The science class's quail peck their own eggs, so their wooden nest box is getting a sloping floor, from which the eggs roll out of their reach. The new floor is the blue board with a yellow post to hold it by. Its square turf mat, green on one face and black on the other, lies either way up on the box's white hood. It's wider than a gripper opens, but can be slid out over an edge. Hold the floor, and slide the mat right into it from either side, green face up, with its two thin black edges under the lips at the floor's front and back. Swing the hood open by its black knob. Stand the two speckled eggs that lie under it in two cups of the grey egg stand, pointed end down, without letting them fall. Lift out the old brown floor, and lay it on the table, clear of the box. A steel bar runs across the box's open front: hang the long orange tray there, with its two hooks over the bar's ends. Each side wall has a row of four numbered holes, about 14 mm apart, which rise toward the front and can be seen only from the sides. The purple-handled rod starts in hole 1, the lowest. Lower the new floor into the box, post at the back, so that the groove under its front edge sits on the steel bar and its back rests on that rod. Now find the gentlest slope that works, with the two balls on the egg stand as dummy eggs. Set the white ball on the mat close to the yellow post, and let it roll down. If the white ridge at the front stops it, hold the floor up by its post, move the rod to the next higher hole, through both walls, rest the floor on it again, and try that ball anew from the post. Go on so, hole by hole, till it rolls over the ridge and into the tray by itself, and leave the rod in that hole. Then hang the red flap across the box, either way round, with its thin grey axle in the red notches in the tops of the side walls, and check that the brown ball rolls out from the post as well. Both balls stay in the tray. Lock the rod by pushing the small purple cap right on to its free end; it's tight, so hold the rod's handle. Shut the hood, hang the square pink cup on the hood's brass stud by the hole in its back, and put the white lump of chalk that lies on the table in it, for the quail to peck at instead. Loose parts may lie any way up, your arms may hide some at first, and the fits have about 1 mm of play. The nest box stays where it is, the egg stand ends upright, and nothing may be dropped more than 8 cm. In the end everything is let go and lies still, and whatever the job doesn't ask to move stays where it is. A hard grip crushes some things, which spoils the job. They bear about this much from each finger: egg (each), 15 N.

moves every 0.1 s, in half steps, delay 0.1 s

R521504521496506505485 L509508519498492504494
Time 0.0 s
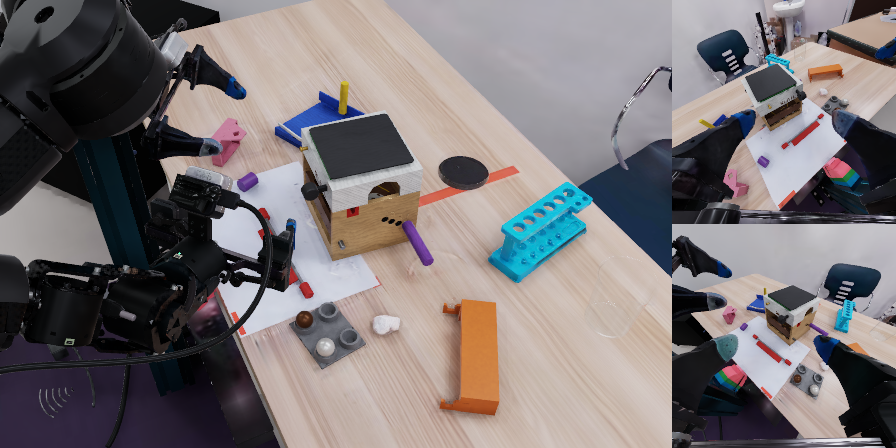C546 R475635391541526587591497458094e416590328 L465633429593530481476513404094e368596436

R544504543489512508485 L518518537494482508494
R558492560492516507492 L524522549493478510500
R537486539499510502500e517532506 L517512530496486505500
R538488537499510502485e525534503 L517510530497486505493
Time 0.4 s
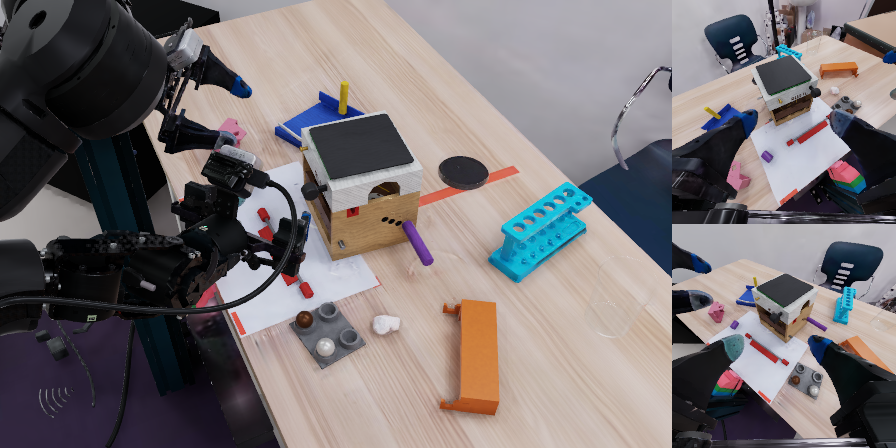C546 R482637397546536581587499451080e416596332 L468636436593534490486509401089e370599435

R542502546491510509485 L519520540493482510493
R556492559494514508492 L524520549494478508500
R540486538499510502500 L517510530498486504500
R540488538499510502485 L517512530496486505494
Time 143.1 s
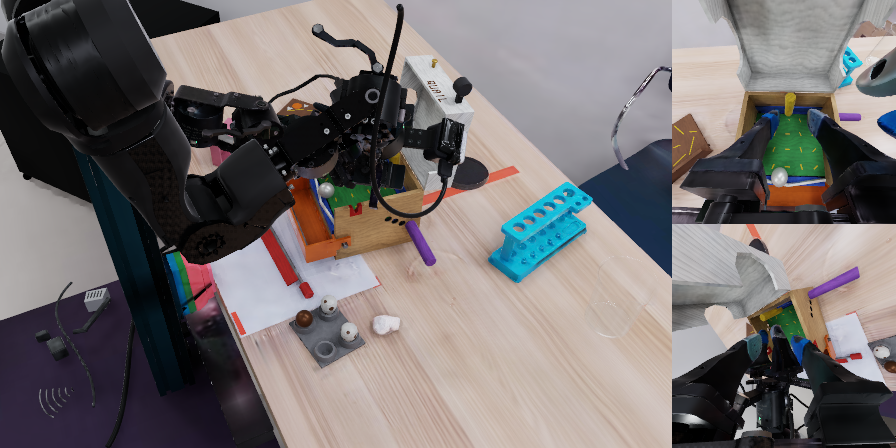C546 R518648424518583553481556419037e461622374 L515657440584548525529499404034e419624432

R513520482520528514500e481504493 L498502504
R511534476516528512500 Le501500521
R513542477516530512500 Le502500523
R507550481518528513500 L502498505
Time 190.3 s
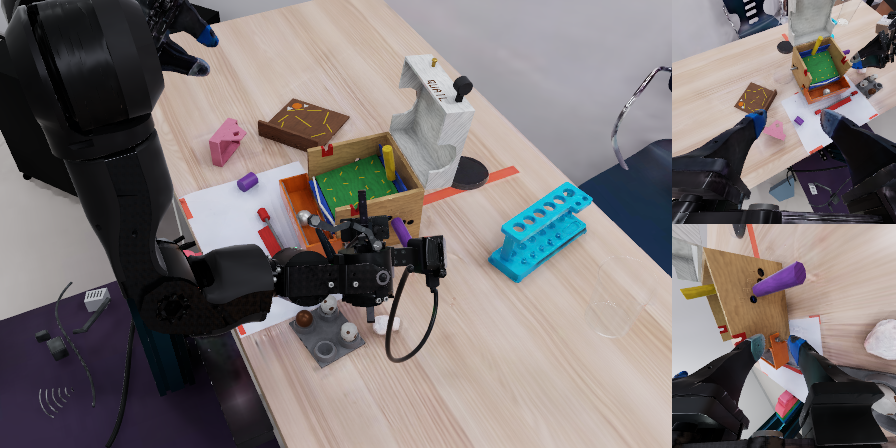C546 R509672408504566575510574434029e457622352 L453633466583556495494500400066e365583450

R486502491493466481505 L498498504
R484502492491466482505 L501498503
R486502493491466482500 Le501518478
R486500496493466481500 Le503520475
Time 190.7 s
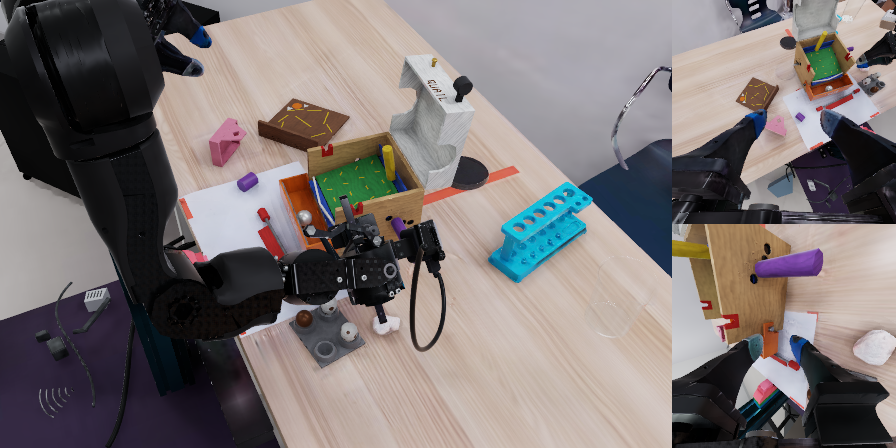C546 R506673406495570571534568435033e460620350 L451634466582557496495499400066e364584446

R487500494493466481500 L502496505
R486500493493466481500
R488500492493466481500
R487500494493466481500
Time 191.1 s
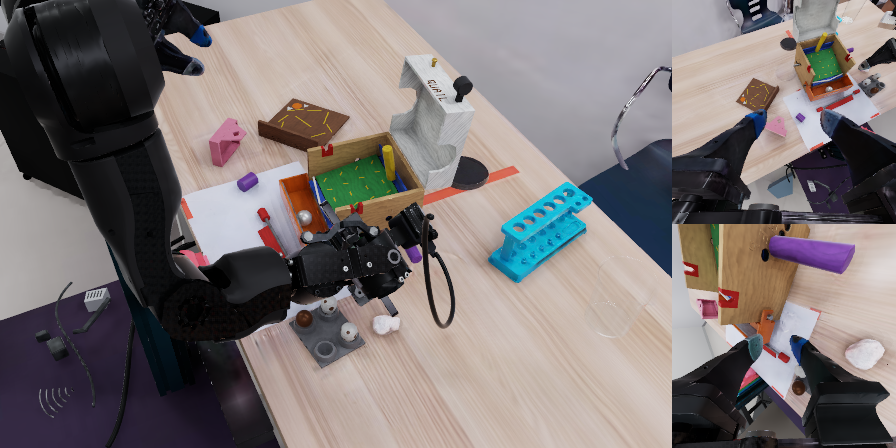C546 R503673405488575565556560443034e462619348 L452634467583556496496499400066e364586444

R487500494493466481500
R486500493493466481500
R486500491493466481500 Le502510490
R487498494493466481500e521486479 Le502510490
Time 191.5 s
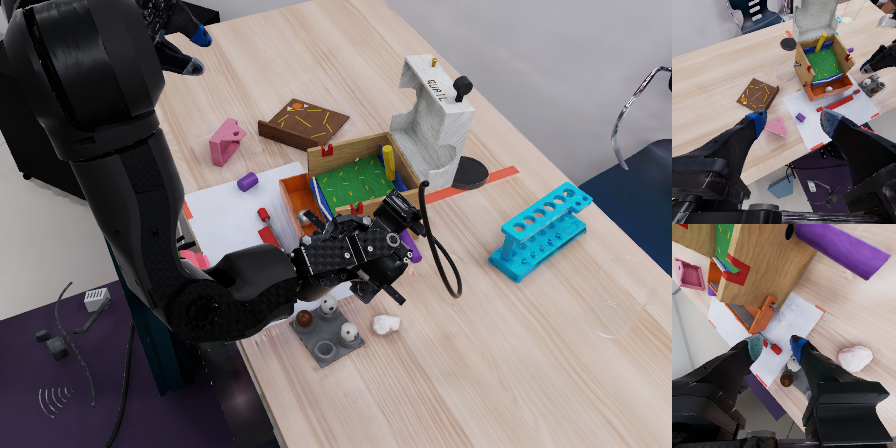C546 R500674404483580558575549456034e464618346 L452634467583556496496499400066e364587443

R487498494493466481500e525482479
R488500492493464481500
R487500494493464481500
R486500496493466481500
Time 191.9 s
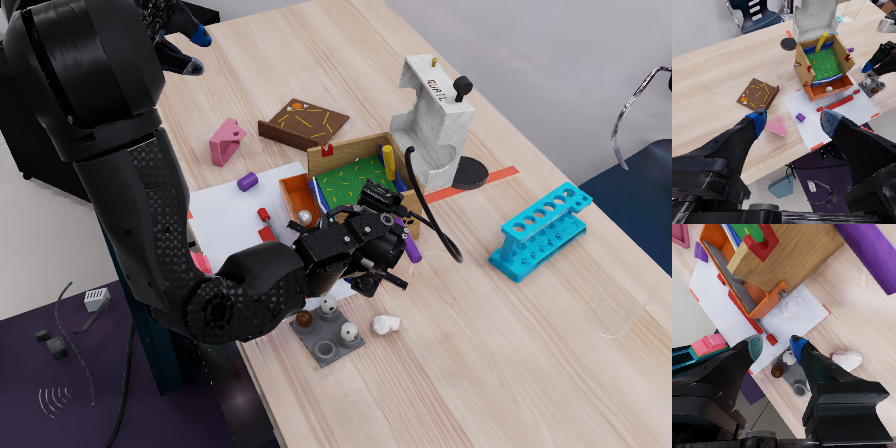C546 R498674402480585549589537473034e467616342 L452633467583556496496499400066e365588442

R486498496493466481500e524482482
R486498496495466482500e530476479
R491500491493466481505
R488500492493466481505
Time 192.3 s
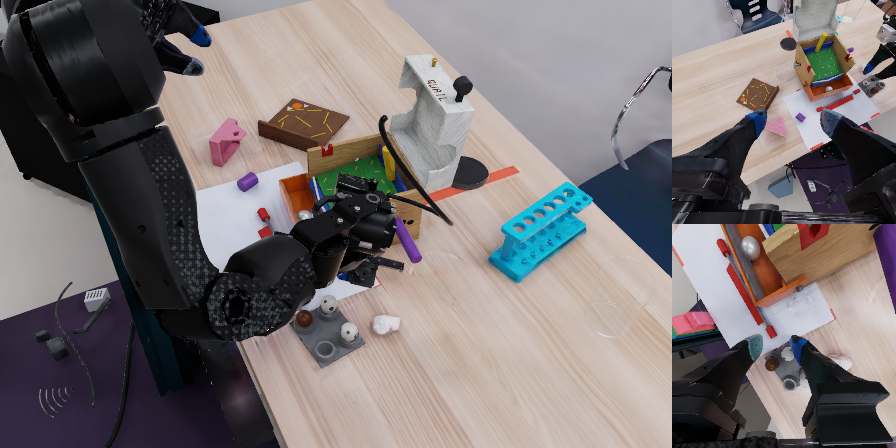C546 R495674401480589540597524494035e471613340 L452634467583556496496499400066e365588442

R485500495493466481500
R485500495493466481500e525480489
R485500495494466484500e529476489
R491500491493466481500
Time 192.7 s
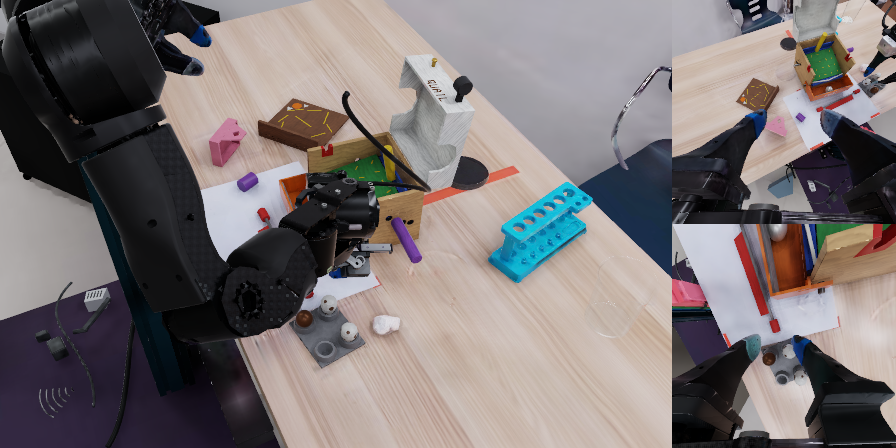C546 R491674400483593531598512516038e473611338 L452634467583556496496499400066e365588442

R489500495493466481500
R485498495494464484500
R489504499496476489500e522484499
R495510502498490495500e525484503
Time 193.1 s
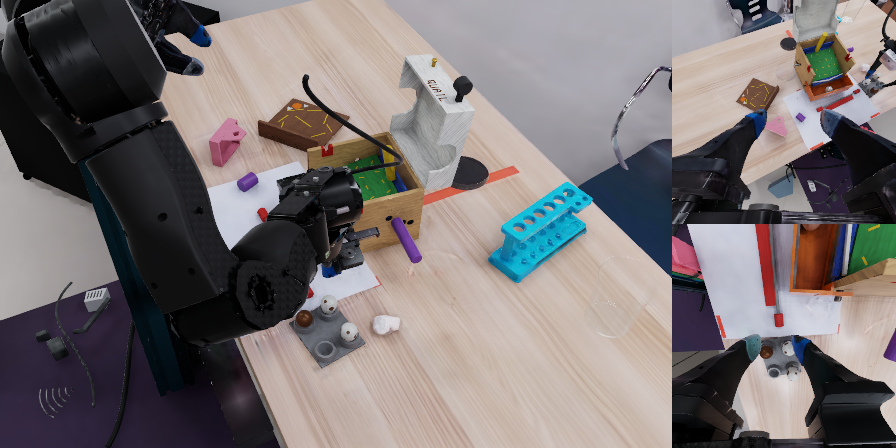C546 R489675398488596524593502537038e475609337 L452634467583556496496499400066e365588442

R500512500498494495500
R502514501499494497500
R499516502499496497500
R498510504e521490507
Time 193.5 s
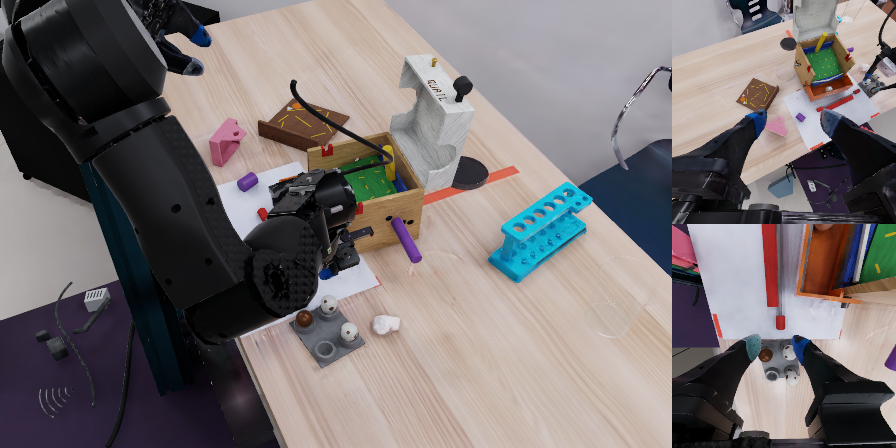C546 R488677399490597523591500541038e478607338 L452634467583556496496499400066e365588442

R496504503e520488505
hold
R504500500
hold
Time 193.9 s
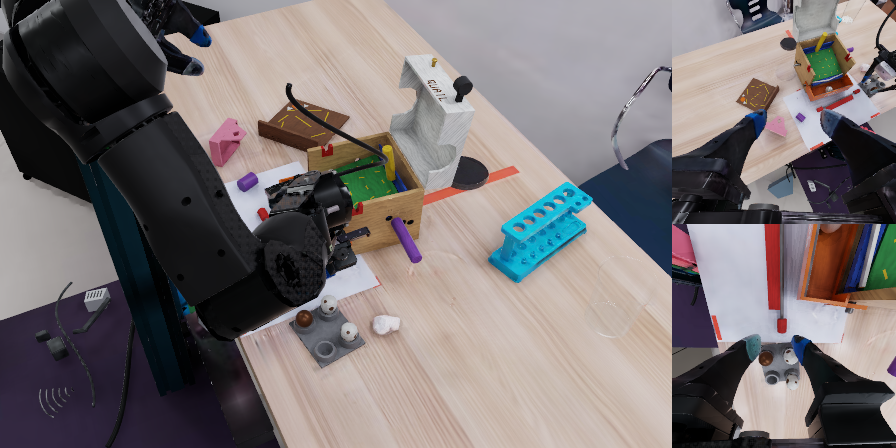C546 R487678399490597523590500543038e480606339 L452634467583556496496499400066e365588442

hold
hold
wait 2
R500512504
R501524507
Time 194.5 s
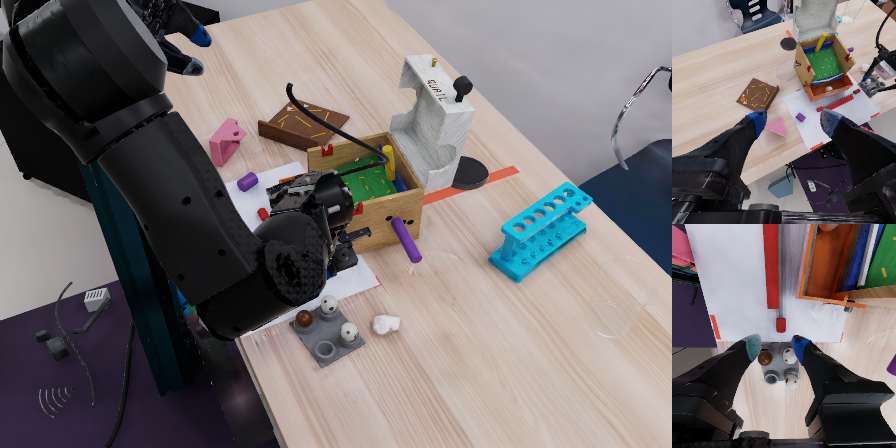C546 R488678399490597523591500542038e480606339 L452634467583556496496499400066e365588442

R498526508
R497522505
R498516504
R496514503
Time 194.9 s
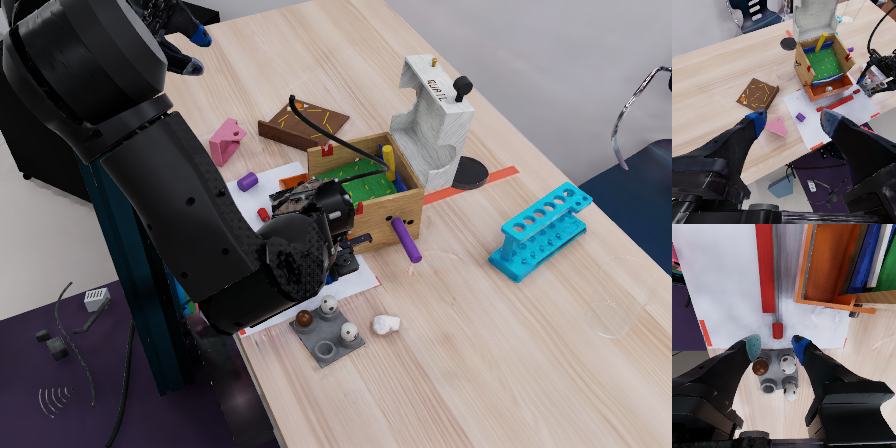C546 R488683400490597523591499542038e480608342 L452634467583556496496499400066e365588442

R496514503
R494516504
R494516504
R496512503
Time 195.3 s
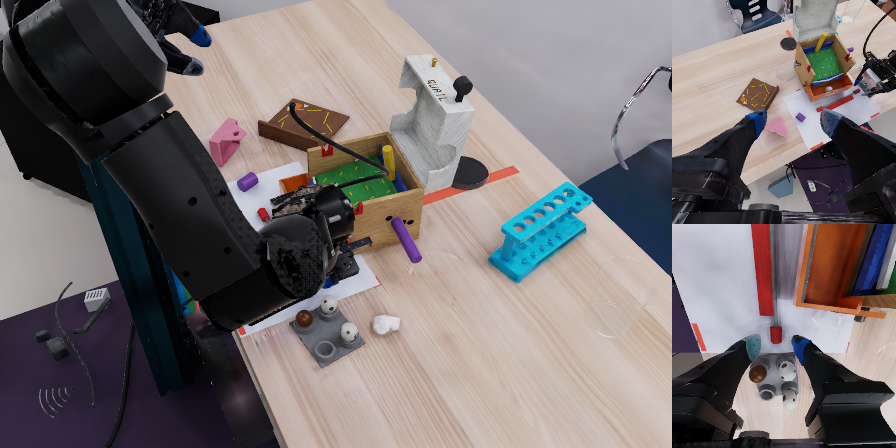C546 R488685401490597523591499542038e480609343 L452634467583556496496499400066e365588442

R496506500500498500461
R496502500500498500461
R496500500500498500476
R496502500500498500486
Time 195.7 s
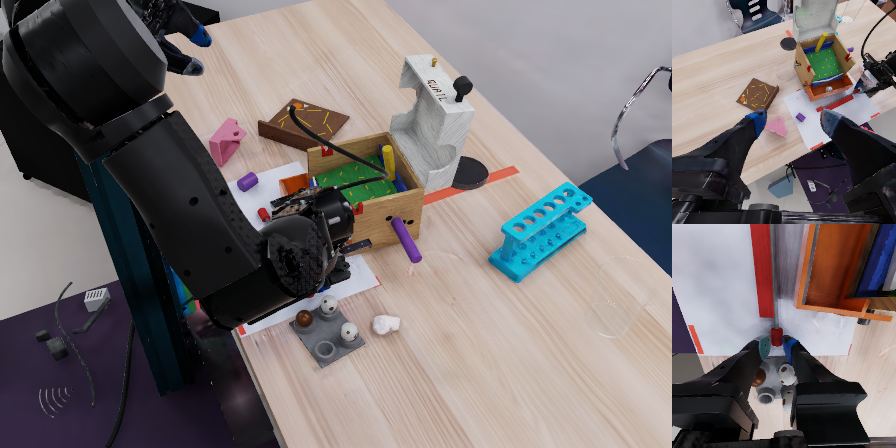C546 R488686401490597523591499542014e480609344 L452634467583556496496499400066e365588442

R496502500500498500486
R497500501500498500486
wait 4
R497470501
R495440502499500497490
R494412504504500486490
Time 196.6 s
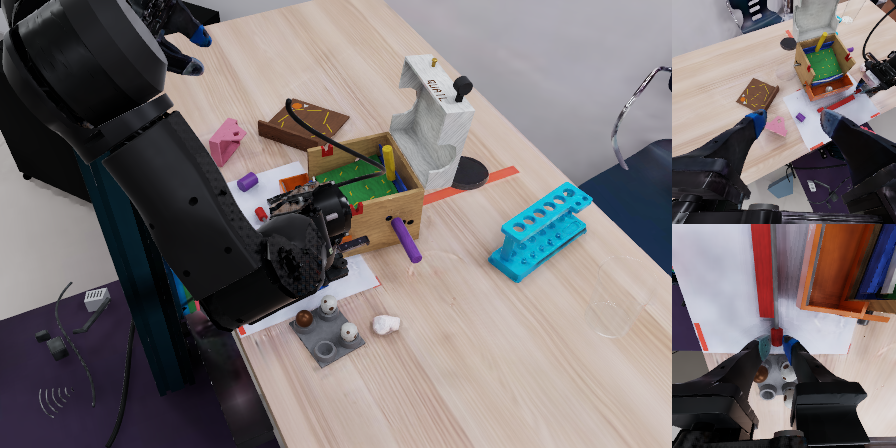C546 R487683401491597521590499543014e480609342 L452634467583556496496499400066e365588442

R492400507508498477490
R488400512509498476490
R492404516509500476490
R511416523511502472490
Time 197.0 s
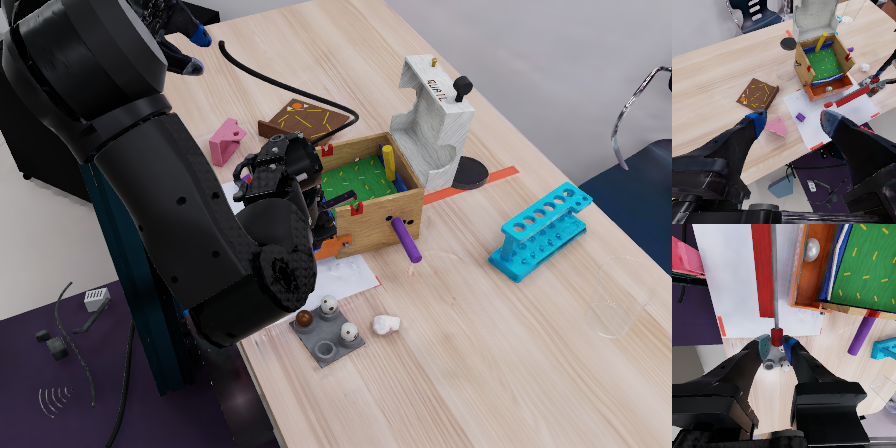C546 R486665402506597524589484543014e480605336 L452634467583556496496499400066e365588442

R529428529512504470490
R550450534512506470490
R563464545514508471490
R549480532507508479490
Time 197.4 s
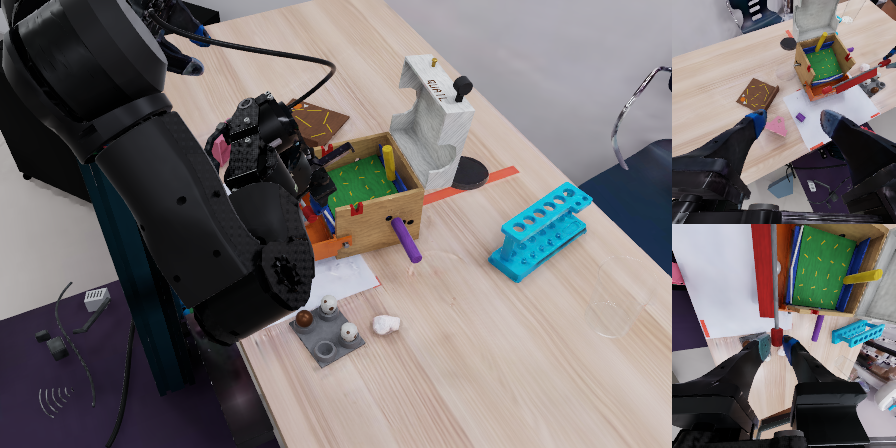C546 R491653408525592531584463540014e481605337 L452634467583556496496499400066e365588442

R546492524505508485490
R547498522504506486490
R545498521506506487490
R537498520505506489490
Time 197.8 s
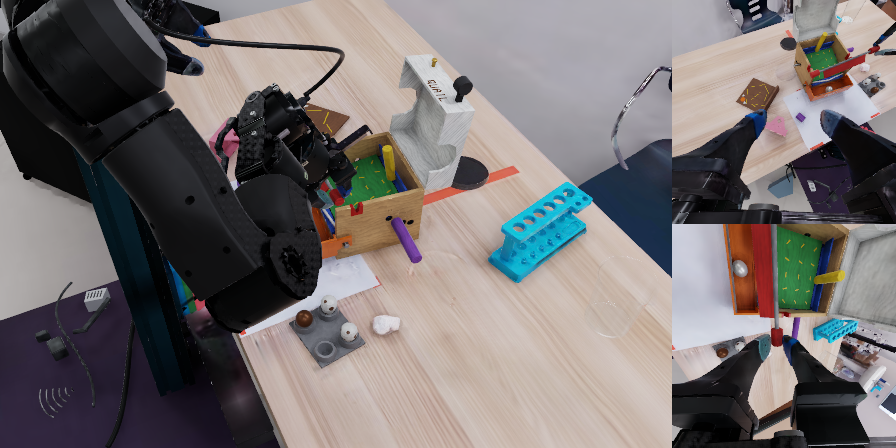C546 R500651414537587533581453535014e482606341 L452634467583556496496499400066e365588442

R531498514504506491490
R524496511503504495490
R516504503
R510508502
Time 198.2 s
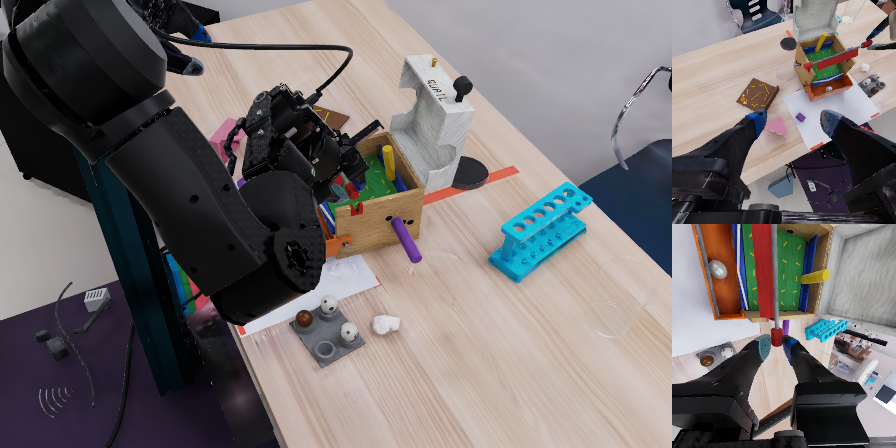C546 R504652416541584534579448532014e482607343 L452634467583556496496499400066e365588442

R509512500501502498490
R506514501
R505516498
R503512499
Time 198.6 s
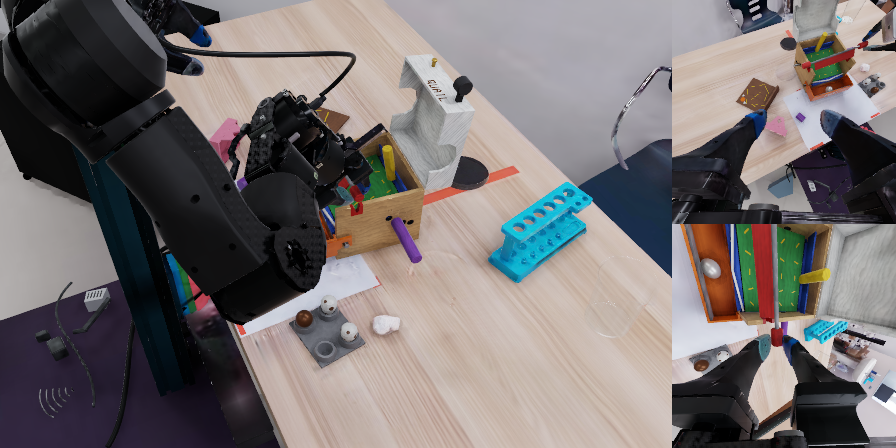C546 R506654417543584535579447531014e482608344 L452634467583556496496499400066e365588442

R503506499
hold
hold
hold
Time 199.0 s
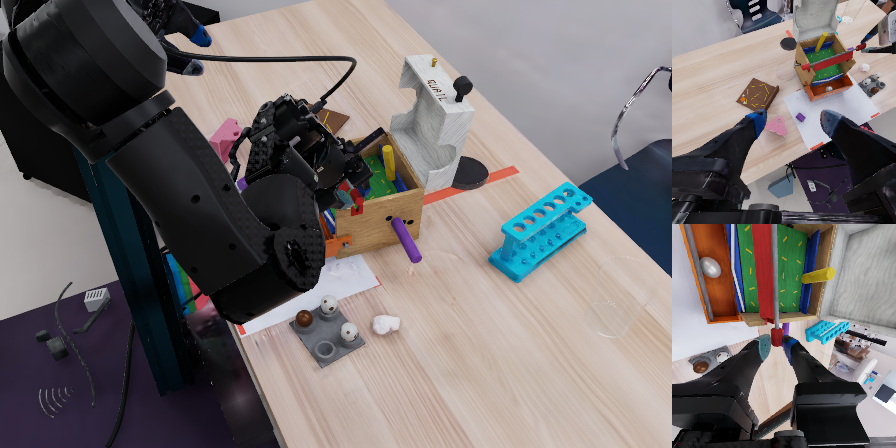C546 R506655417542584534579447531014e482608344 L452634467583556496496499400066e365588442

R505514498502504496490
R508526497504506495490
R503524495
R502510492
R504500491
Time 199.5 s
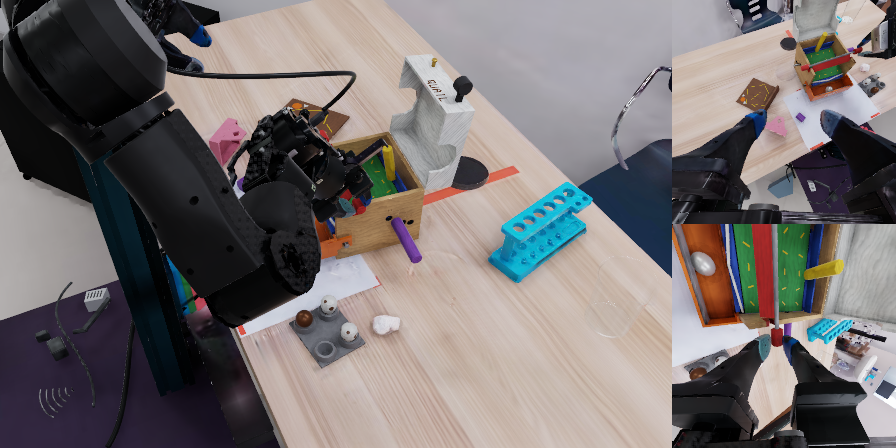C546 R506658416545582535579445528014e481609344 L452634467583556496496499400066e365588442

R504510491
R504516495e487510499
R501518498e486512502
R498516499
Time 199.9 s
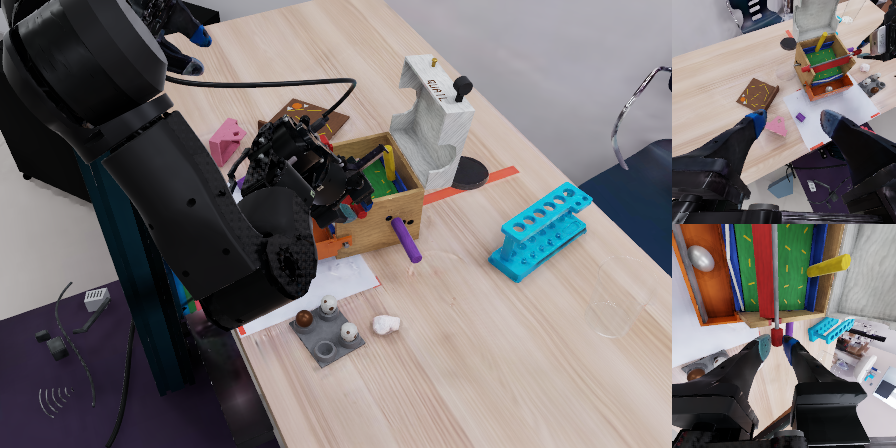C546 R507661415545582535578445528014e480609343 L452634467583556496496499400066e365588442

R500514500504500502490
R500516500507500503490
R502516496507500503490
R500508496
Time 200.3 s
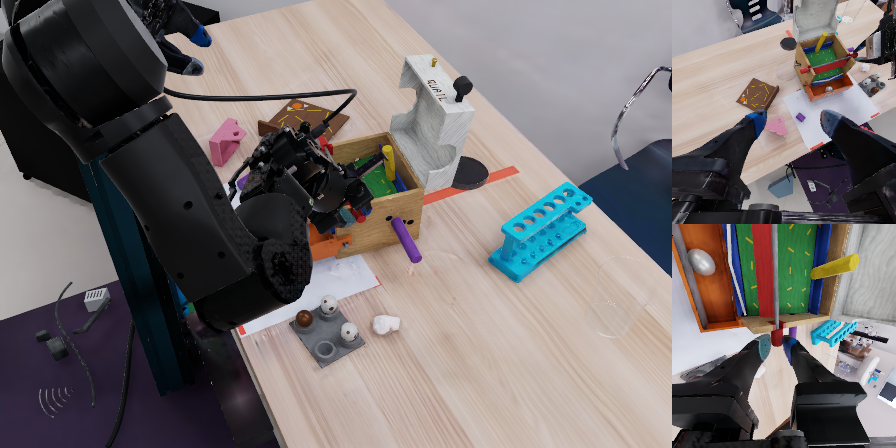C546 R507663416544581538579445526014e479610343 L452634467583556496496499400066e365588442

R500504496
R500502496
R500502496
R500502496
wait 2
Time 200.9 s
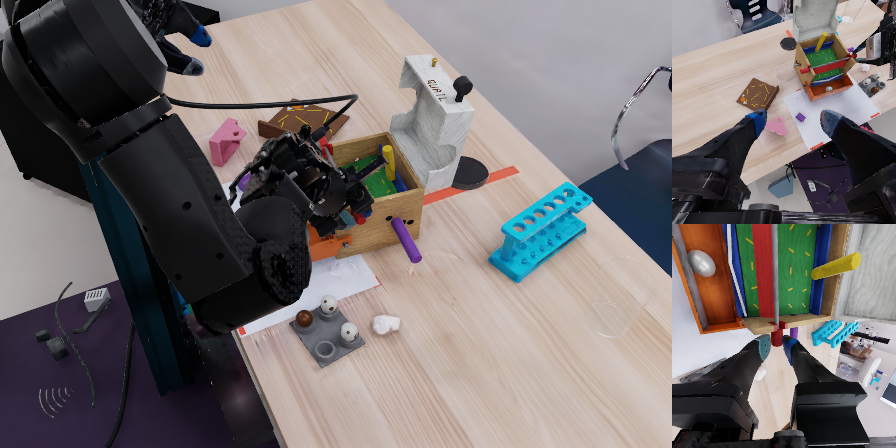C546 R507664416544581540579444526014e478610342 L452634467583556496496499400066e365588442

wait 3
R501500498498500499516
R501500498498500499516
R500500500500500500512
R501498503
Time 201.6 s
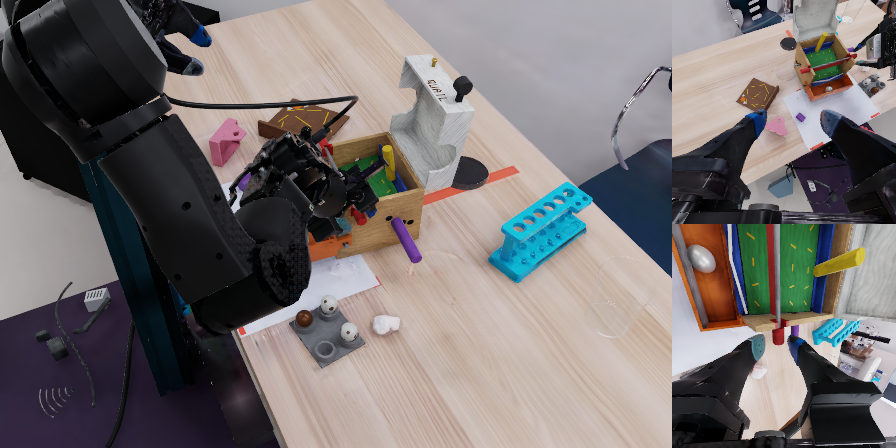C546 R507664415544581538579445526028e478610342 L452634467583556496496499400066e365588442

hold
hold
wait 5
R486474487499502502500
R471450471
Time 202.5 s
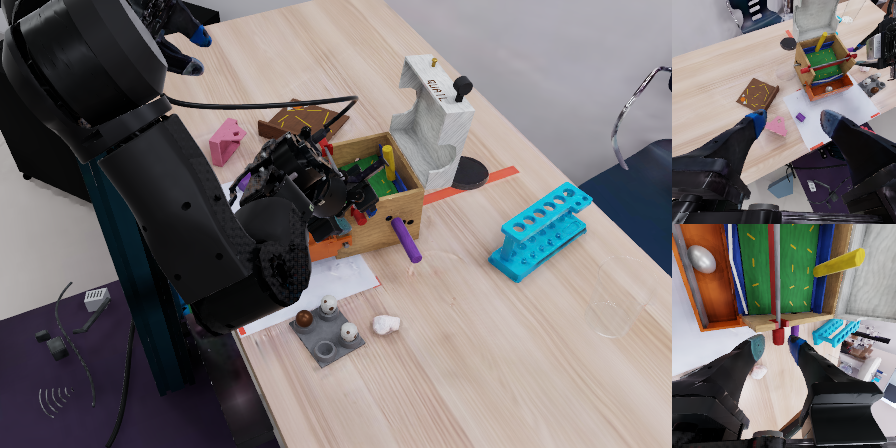C546 R506663415544581538579445526029e478610341 L452634467583556496496499400066e365588442

R465470466504512511500
R467502462506522520500
R470524455504528524500
R473526454504530524500
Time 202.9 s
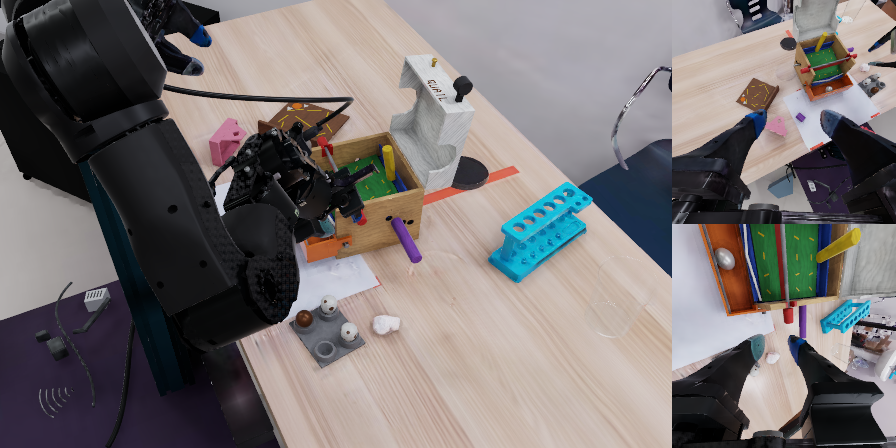C546 R501660408540584535586452515029e476607335 L452634467583556496496499400066e365588442

R470528455503528526500
R472528456503528526500
R472528456503530526506
R472528456504530524506
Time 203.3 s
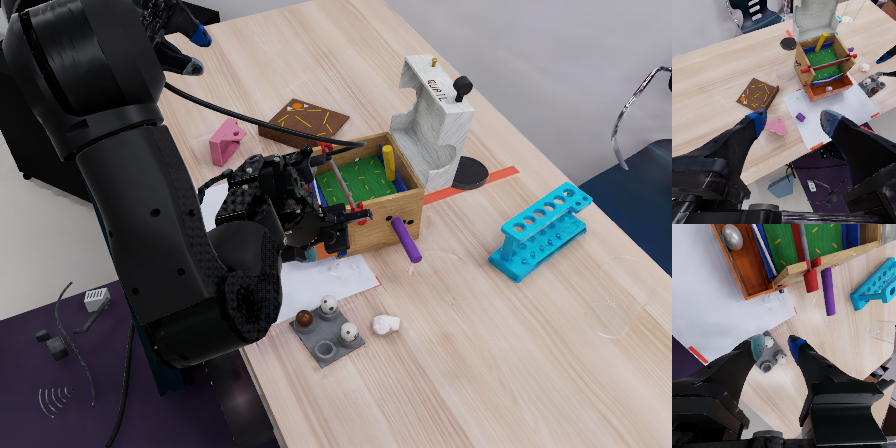C546 R496665399532590531595468495030e472605330 L452634467583556496496499400066e365588442

R472528456504530524500
R473528454502528525500
R486518469500518515500
R488516474501514512500e481496489
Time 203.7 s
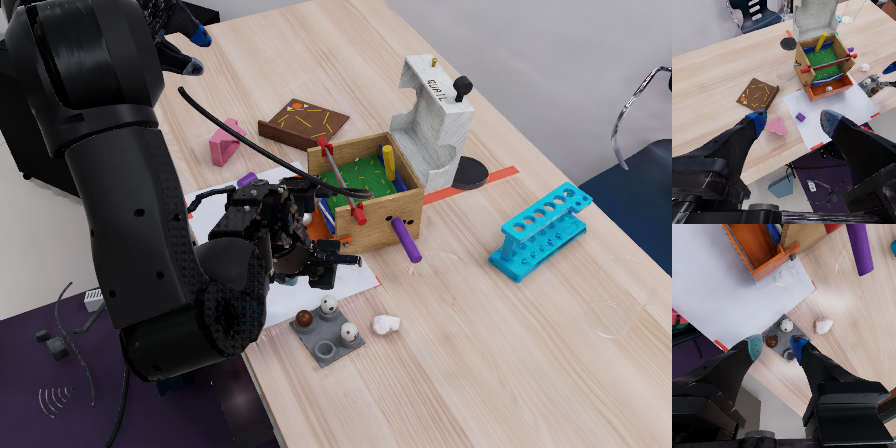C546 R491670391522593528596484476034e469603326 L452634467583556496496499400066e365588442

R485516475504516515500e481496489
R480520471501516516500
R489514477499512511500
R493514486499510506500
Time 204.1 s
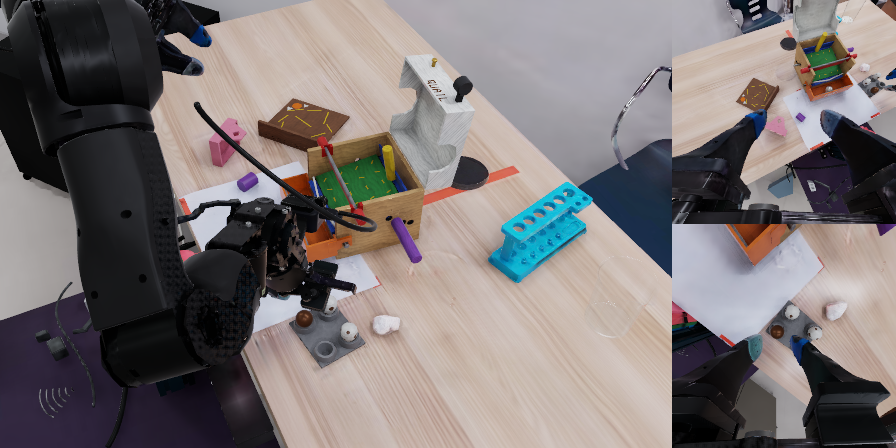C546 R488673387517594528594494466034e466602324 L452634467583556496496499400066e365588442

R497514492500508504500
R494516493499506506500
R494516495501506507500
R494516495502506505500
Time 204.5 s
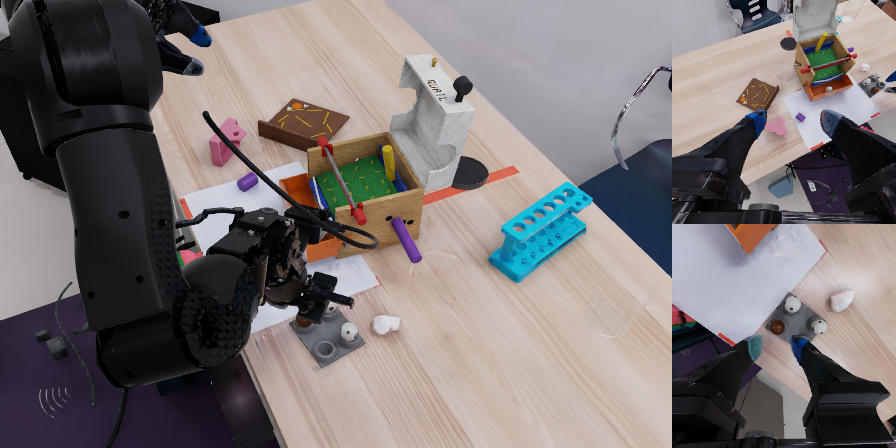C546 R488675385515595527592496461034e465602324 L452634467583556496496499400066e365588442

R493516497500504504500
R494510499
R496504500
hold
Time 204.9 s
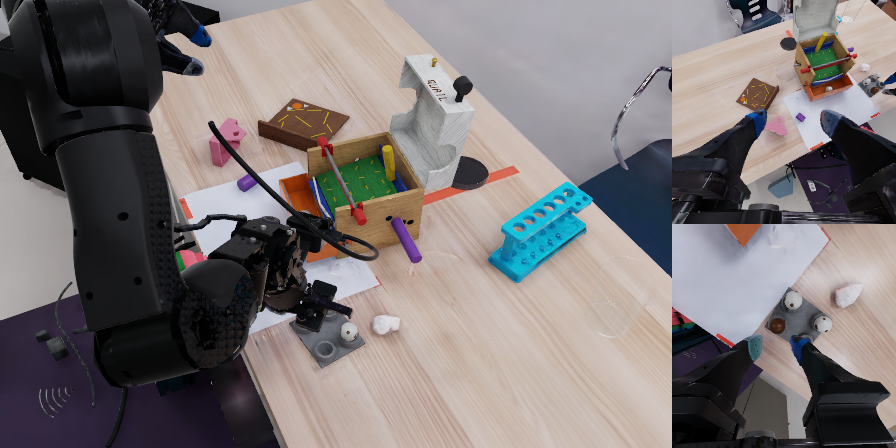C546 R487678384514595527591498459034e465603324 L452634467583556496496499400066e365588442

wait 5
R500508504
R503512508
R507514510
R511512510
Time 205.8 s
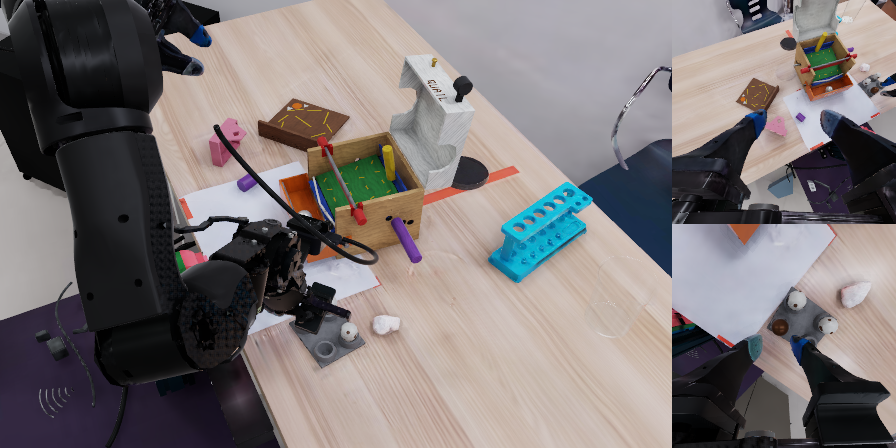C546 R487679385513595527591500459034e464604325 L452634467583556496496499400066e365588442

R506506505
R506506505
R506510505
R506510505
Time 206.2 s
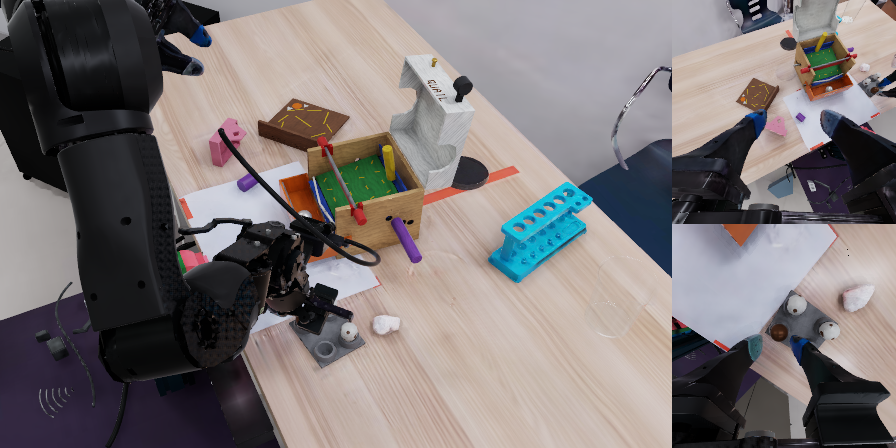C546 R487681386513595527591500458034e464605327 L452634467583556496496499400066e365588442

R505504503501500498479
R505500503501500498479
R504498502500500500489
R504500502500500500491
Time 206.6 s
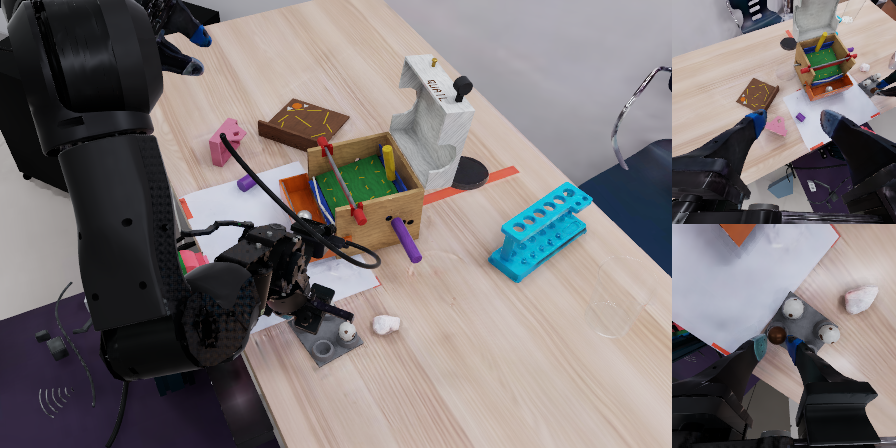C546 R488682386513595528591500458023e464606327 L452634467583556496496499400066e365588442

R504500502501500498491
R504498502501500498491
hold
hold
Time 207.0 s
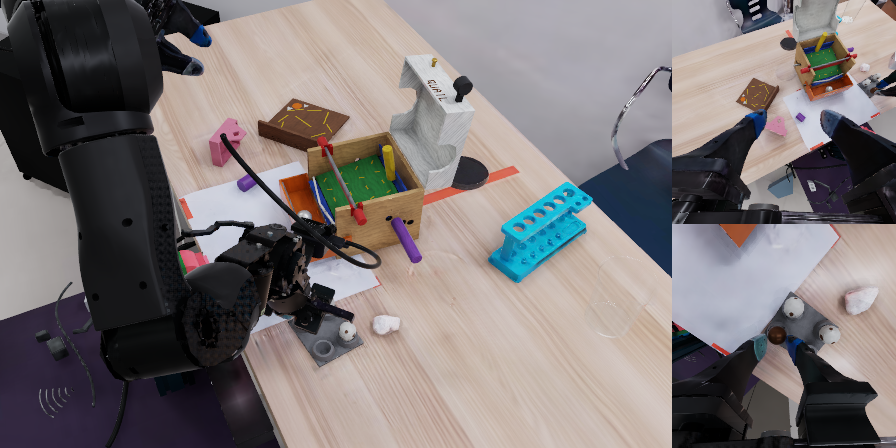C546 R488682387513595528591500458023e464606327 L452634467583556496496499400066e365588442

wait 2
R505470504
R507440508501504498490
R520420538505516494490
R525416560508524493490
R527414579512526493490
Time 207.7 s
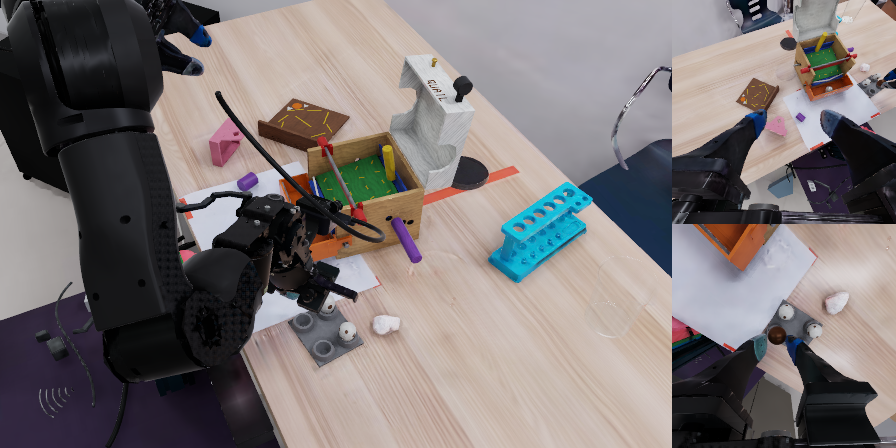C546 R490672390517595526587497451023e466605327 L452634467583556496496499400066e365588442

R532414579512528493490
R533414577511528490490
R533414577511526490490
R531444576512524493490e510540578
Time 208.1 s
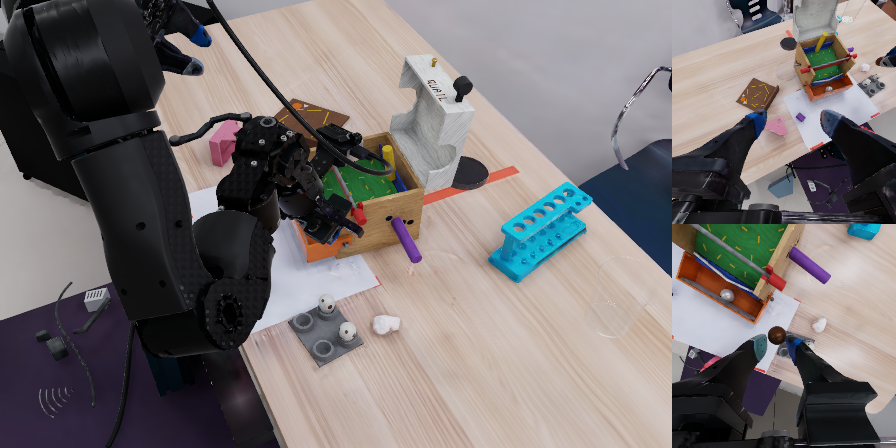C546 R497655404528592526575496434023e468612337 L452634467583556496496499400066e365588442

R530474573512524497490e496538580
R517496548508518502490
R523514546506516501490
R525530549506518501490
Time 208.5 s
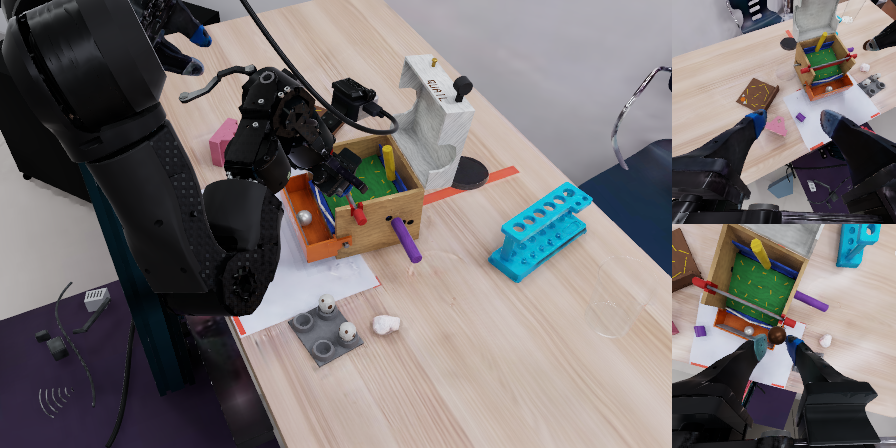C546 R501650417534589529565500424023e469618351 L452634467583556496496499400066e365588442

R527536557508520502490e470522570
R525540556507520503490e464520572
R519542553508518506490
R515540543505516504490
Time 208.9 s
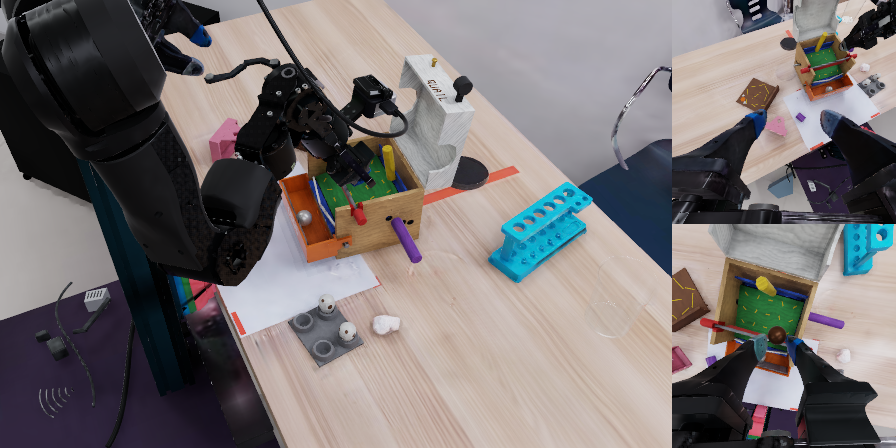C546 R507656429538587530554505416023e465621363 L452634467583556496496499400066e365588442

R513524533504512502490
R512522526503508504490
R513524519503506504490
R512522517502506501490
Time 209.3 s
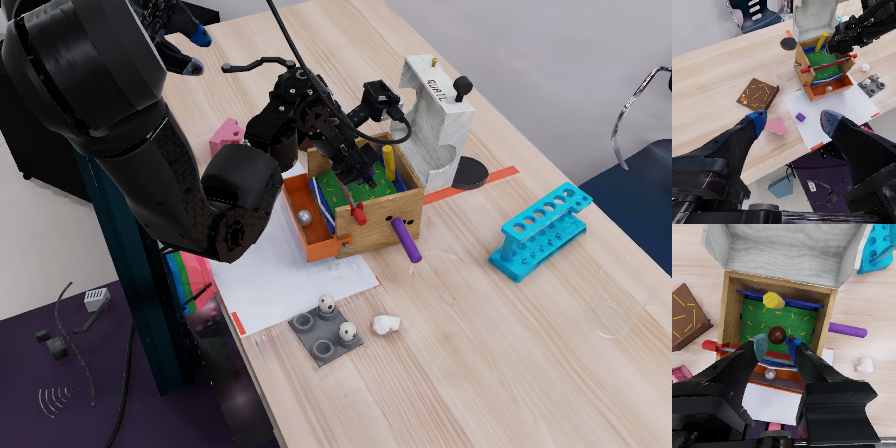C546 R510662435539587530548508412023e464621371 L452634467583556496496499400066e365588442

R507518514
R502510510
R504510506
R506510507
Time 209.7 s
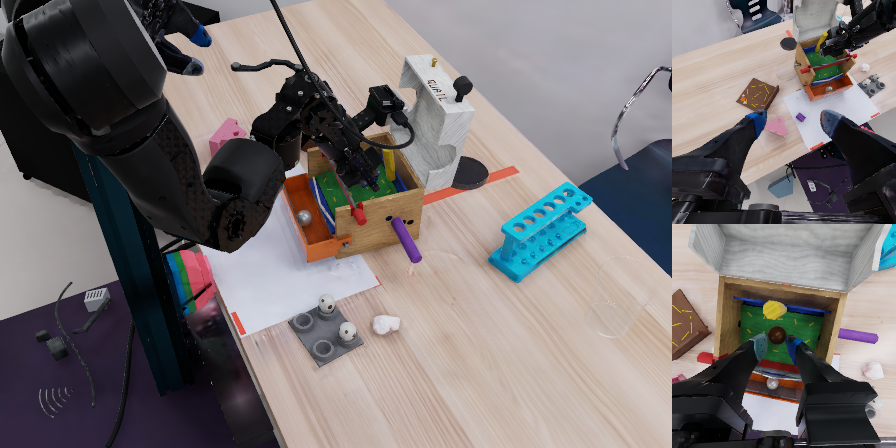C546 R512665437540587529546509411023e464621374 L452634467583556496496499400066e365588442

R505514504
R505514504
R504514506
R502508505
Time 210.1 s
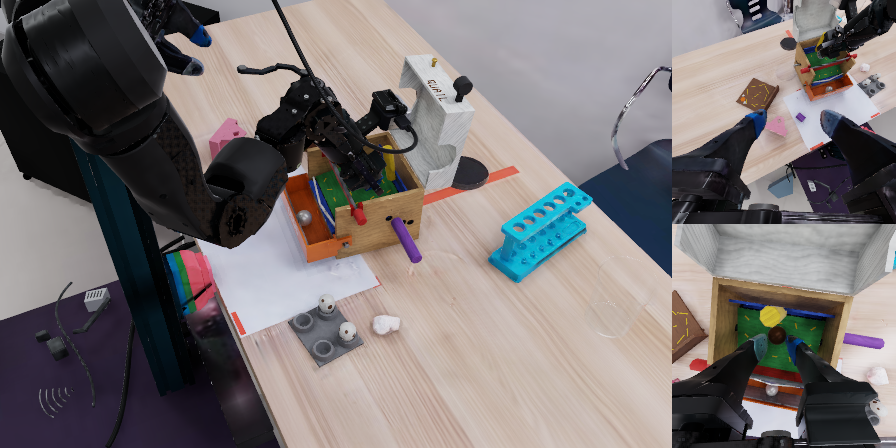C546 R513667438540587529546509411023e464621375 L452634467583556496496499400066e365588442

hold
R497502501501500503515
R497502501501500503515
R498502499502500501510
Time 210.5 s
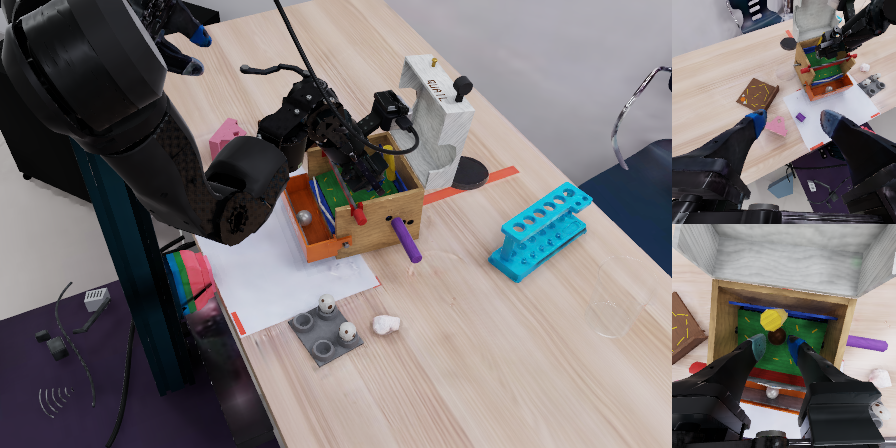C546 R513668438540587529546509411031e465620376 L452634467583556496496499400066e365588442

hold
hold
hold
hold
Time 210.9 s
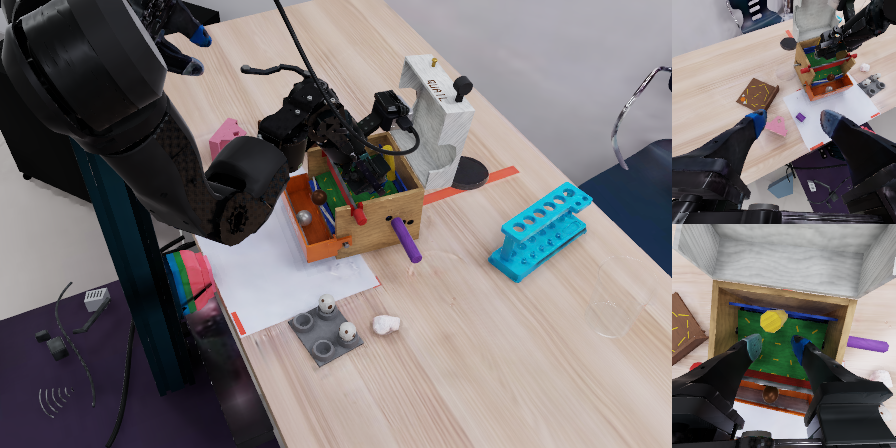C546 R513668439540587530546510412036e465620376 L452634467583556496496499400066e365588442

hold
hold
hold
hold
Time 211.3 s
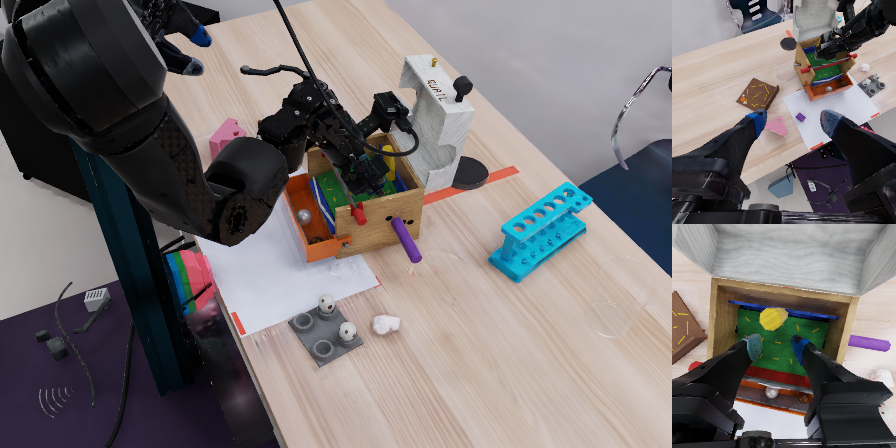C546 R513668438539587530546510412036e464620376 L452634467583556496496499400066e365588442

hold
hold
R490474489501502503500 L503522493499488506500
R478450476 L506546483497476512500
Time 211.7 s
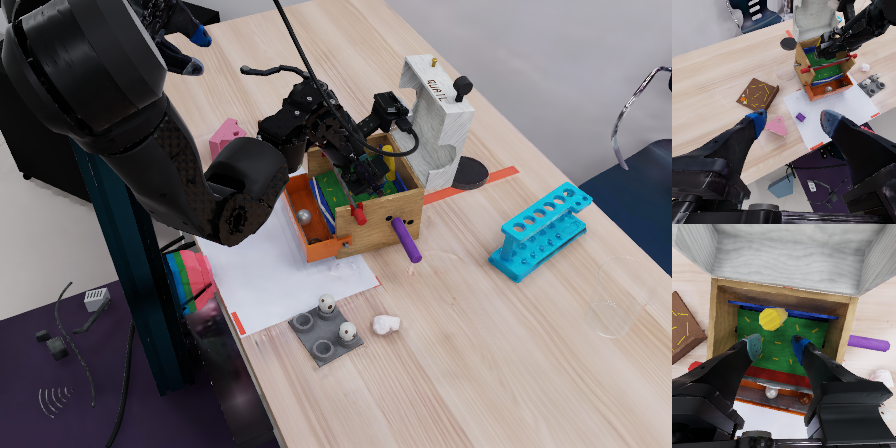C546 R512667438539587530545510411036e464621375 L451635467582557498498500400066e365588441

R484454482503502499500 L510534478493480506500
R487460472511508510500 L513534477493478506492
R489458453518518519500 L512548479495472511492e523544451
R499470464512514512500e479506479 L512530479494482504495e519534460
